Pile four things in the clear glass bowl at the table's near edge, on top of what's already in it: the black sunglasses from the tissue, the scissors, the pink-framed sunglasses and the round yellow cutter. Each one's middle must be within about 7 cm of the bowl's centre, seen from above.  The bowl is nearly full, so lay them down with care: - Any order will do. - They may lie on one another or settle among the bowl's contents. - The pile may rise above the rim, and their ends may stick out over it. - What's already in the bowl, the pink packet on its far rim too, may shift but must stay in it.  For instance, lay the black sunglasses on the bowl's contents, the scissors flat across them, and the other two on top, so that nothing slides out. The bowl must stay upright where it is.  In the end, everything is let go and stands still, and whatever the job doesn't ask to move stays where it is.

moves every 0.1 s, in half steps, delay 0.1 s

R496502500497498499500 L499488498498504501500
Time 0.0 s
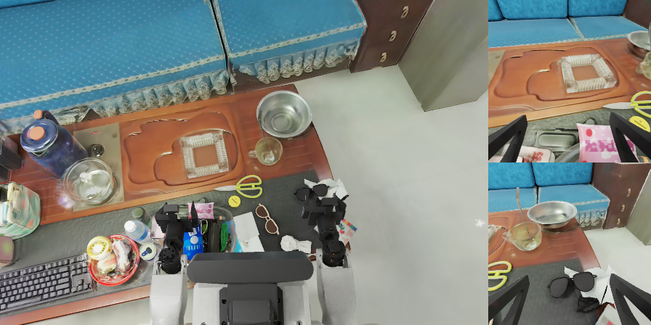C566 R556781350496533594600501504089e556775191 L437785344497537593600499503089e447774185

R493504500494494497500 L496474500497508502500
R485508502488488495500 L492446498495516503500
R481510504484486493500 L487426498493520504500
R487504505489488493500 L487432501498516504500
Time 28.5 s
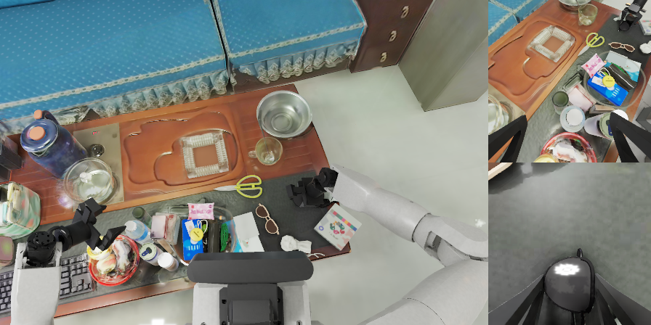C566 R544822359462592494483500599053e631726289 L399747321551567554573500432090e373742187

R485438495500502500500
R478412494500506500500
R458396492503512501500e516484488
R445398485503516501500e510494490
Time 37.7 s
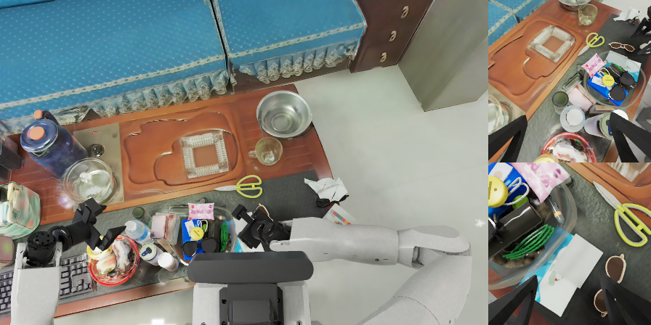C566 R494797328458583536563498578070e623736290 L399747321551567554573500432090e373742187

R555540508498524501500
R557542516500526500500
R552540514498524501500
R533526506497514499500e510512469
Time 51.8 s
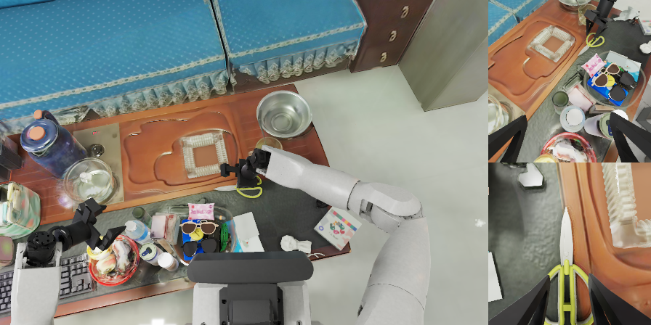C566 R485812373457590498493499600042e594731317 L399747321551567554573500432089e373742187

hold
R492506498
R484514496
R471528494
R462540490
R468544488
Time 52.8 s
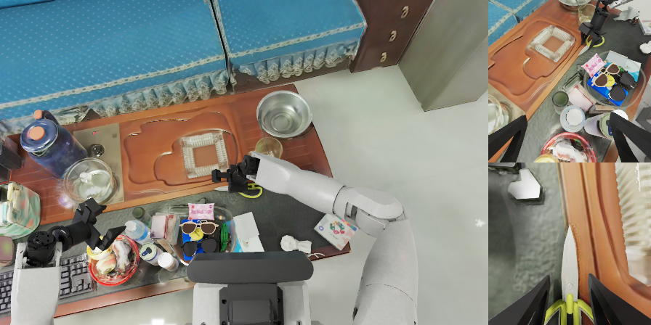C566 R476821371457590497492499600042e586738316 L399747321551567554573500432089e373742187

R503508501499498498494
R502504503500500500488
R502504503502500499488
R501502502502500499488
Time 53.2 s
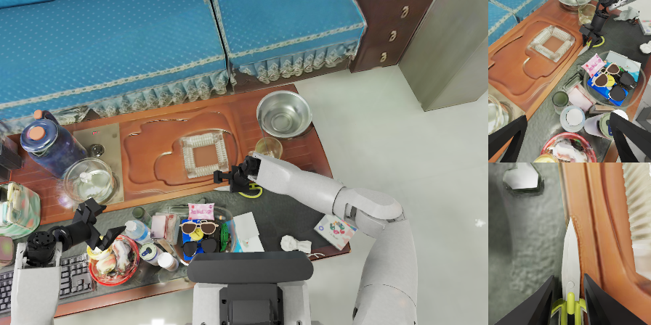C566 R478823371458591496492500600029e586739315 L399747321551567554573500432089e373742187

R501500502500500500488e499508494
R500500500500500500488e499508494
R501504497500500500491
R501504497500500500493
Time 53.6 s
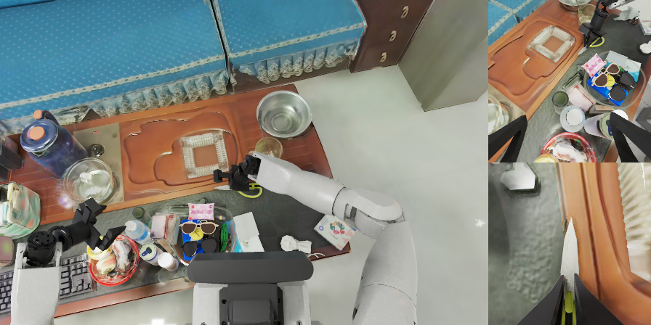C566 R478823372457590497492499600009e586739315 L399747321551567554573500432089e373742187

R501502497500500500495
R501486497
R502472499
R497438490
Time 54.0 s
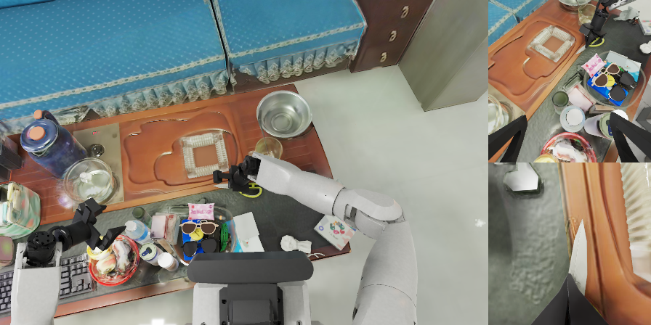C566 R477822371457590497492500600000e586739315 L399747321551567554573500432089e373742187

R494410485
R488394475501504502500
R481392463
R483422459
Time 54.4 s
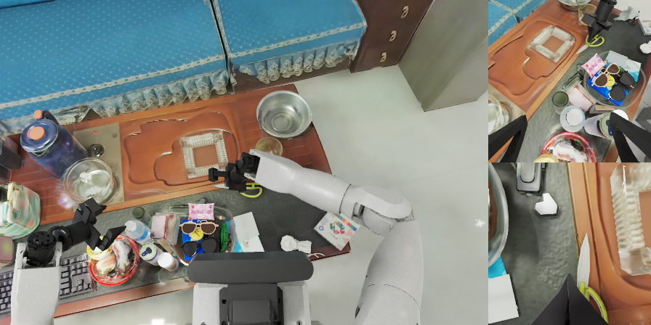C566 R474806367457590498493499600000e590735316 L399747321551567554573500432089e373742187

R488450468
R498482485
R502494496
hold
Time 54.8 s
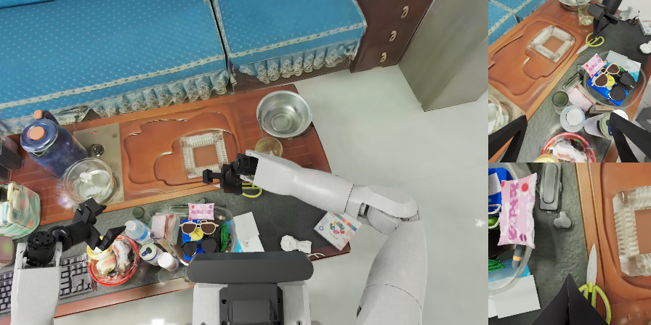C566 R472797361457590497492499600000e592733317 L399747321551567554573500432089e373742187

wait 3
R508508507499504498522
R514516513499504498522
R525532527500504500536
R534546536500506500523
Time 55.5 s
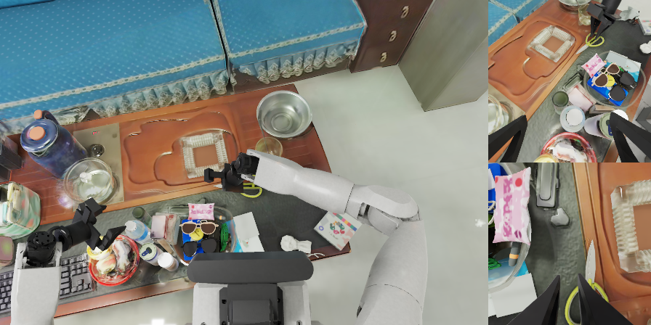C566 R473798363457590498494499600024e593733316 L399747321551567554573500432089e373742187

R531540530500506500513
R525534523
R518528520500502500500e500494504
R519526521499504498500e500492504
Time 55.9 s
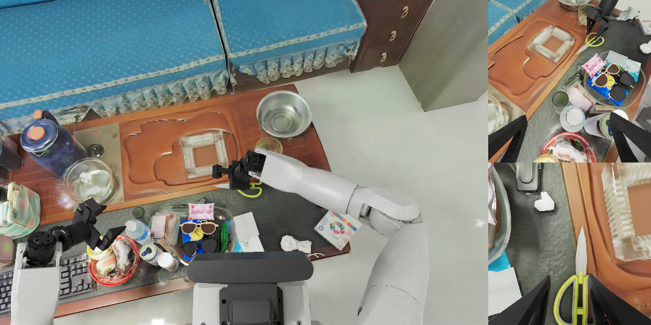C566 R479805368457590499497500600041e594734315 L399747321551567554573500432089e373742187

R515518519
R509508520
R505508513501502502500
R506508510
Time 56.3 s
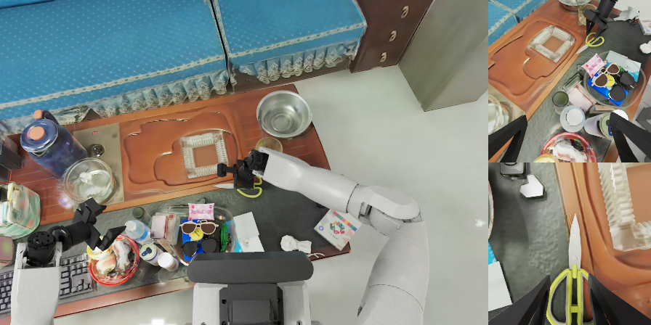C566 R483810372458591500499500600041e594734315 L399747321551567554573500432089e373742187

R507508508
R507512508
R508512509
R506508506
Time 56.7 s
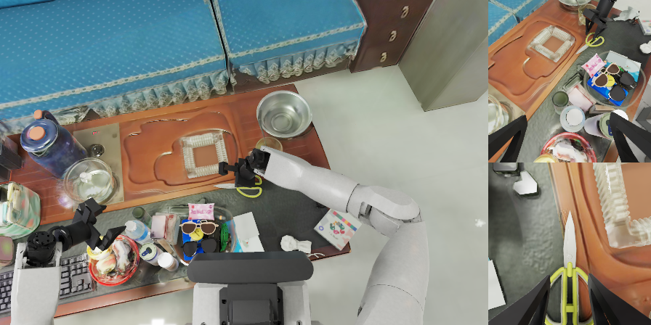C566 R484811374457590501500499600041e594734315 L399747321551567554573500432089e373742187

R501504502
hold
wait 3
R496506498
R492510498
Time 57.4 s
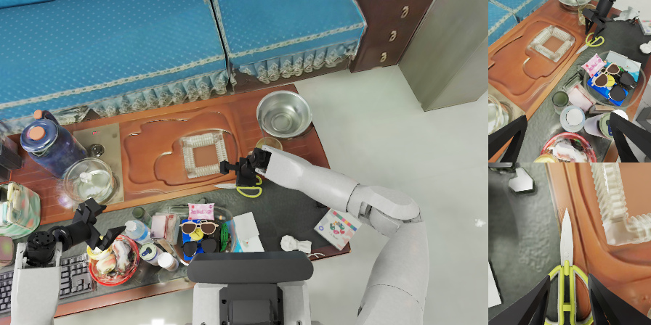C566 R484812375457590501500500600041e594734315 L399747321551567554573500432089e373742187

R487512498
R489510497
R489510497
R491512501
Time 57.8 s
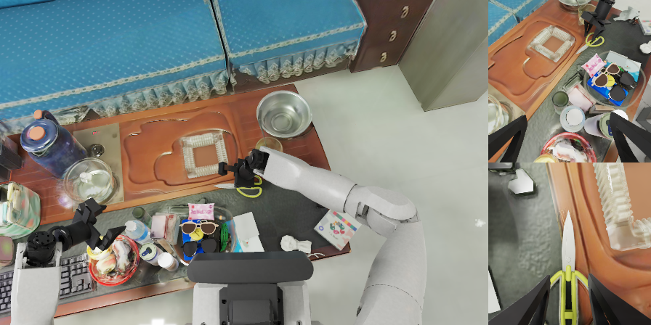C566 R483813374457590500500500600041e592735315 L399747321551567554573500432089e373742187

R490514499
R489512497
R487512498
R488512500
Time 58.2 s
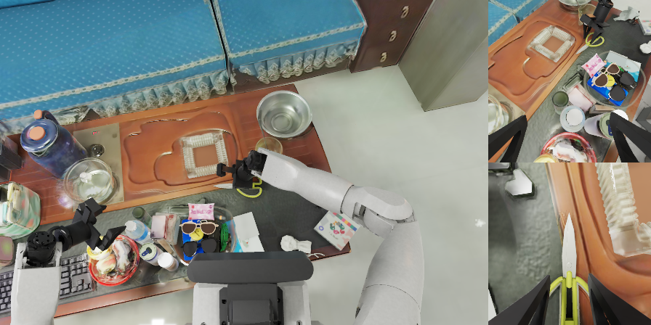C566 R481816374457590500500500600041e590736315 L399747321551567554573500432089e373742187

R488512500
R490512499
R493514500
R493514500
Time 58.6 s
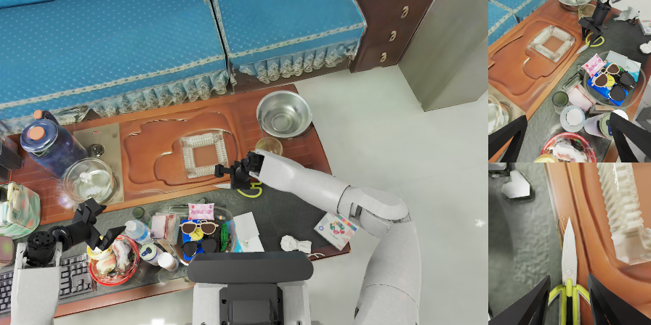C566 R479818374457590500500500600041e588737315 L399747321551567554573500432089e373742187

R493516500
R493516500
R495512499
R497510499
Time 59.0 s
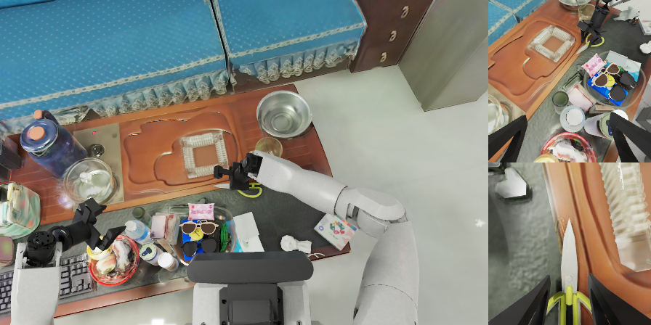C566 R478820374457590500500500600041e587739315 L399747321551567554573500432089e373742187

R498510501
R501510502
R500508500
R499508498
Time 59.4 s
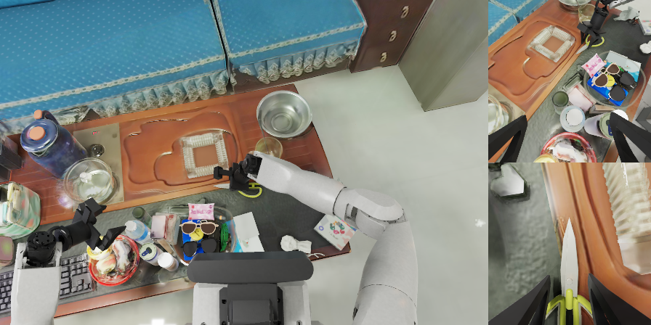C566 R478822374457590500500500600041e586739315 L399747321551567554573500432089e373742187

R498506501
R498506501
R500506500
R500506500
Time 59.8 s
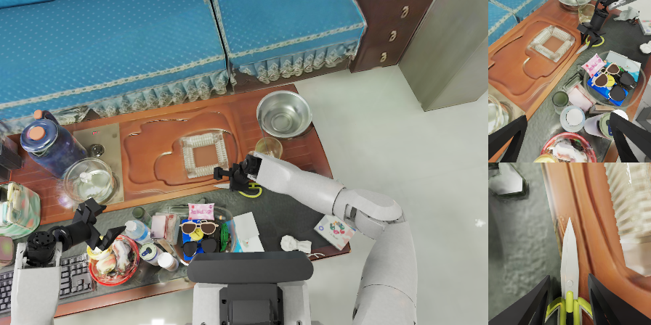C566 R478823374457590500500500600041e586740315 L399747321551567554573500432089e373742187

R500508500
R500506500
R498506501
R498506501
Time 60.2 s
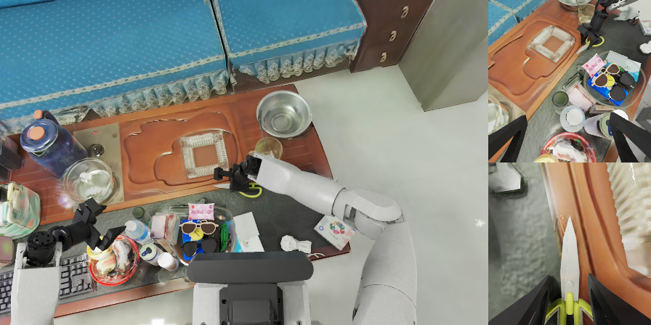C566 R478824374457590500500500600041e585740315 L399747321551567554573500432089e373742187

R498506501
R500506500
R500508500
R500500500
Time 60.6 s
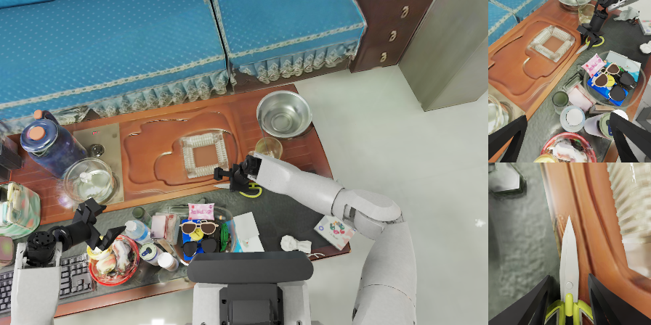C566 R478824374457590500500501600042e585740315 L399747321551567554573500432089e373742187

hold
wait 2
R501502502500500500494
R500502500500500500494
R500500500500500500488
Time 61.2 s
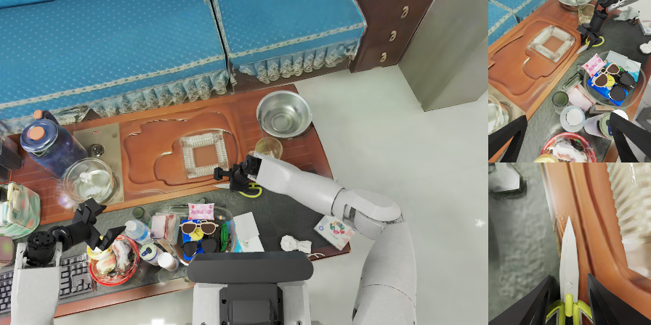C566 R478824374457590499500501600038e585740315 L399747321551567554573500432089e373742187

R501500502500500500488
R500500500500500500488
R501500502500500500488
R502500503500500500488
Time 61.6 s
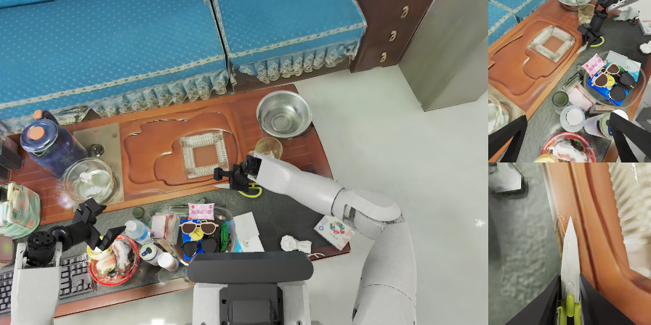C566 R478824373457590499500501600020e585740315 L399747321551567554573500432089e373742187

R501502502500500500490
R501500502502500499493
R501500502500500500495
R501500502500500500495
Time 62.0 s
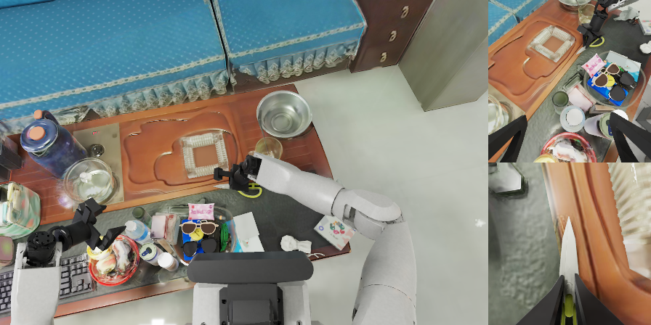C566 R478824373457590499500501600012e585740315 L399747321551567554573500432089e373742187

R501502502500500500504
hold
hold
hold
